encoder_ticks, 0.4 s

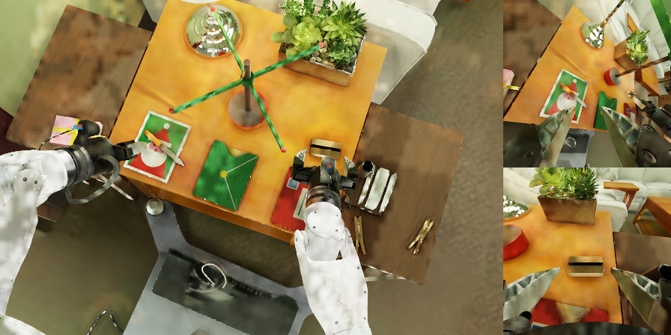R joints -65 -64 38 -70 49 21 -20, 581 -102 44, 74 17 -65, 23 -97 0, 99. L joints 110 -60 -110 -106 -84 59 19, 411 307 146, 59 -34 -73, 26 -78 57, 43. Camera 224 -60 1336, 20 9 -98, 39 -92 0
1310,1317,2482,1248,2611,2282,1815,99,3297,1361,800,843,1089,2722,2260,43

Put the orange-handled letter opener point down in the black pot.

1310,1317,2482,1248,2611,2283,1815,98,3130,1410,909,955,713,2673,2695,42
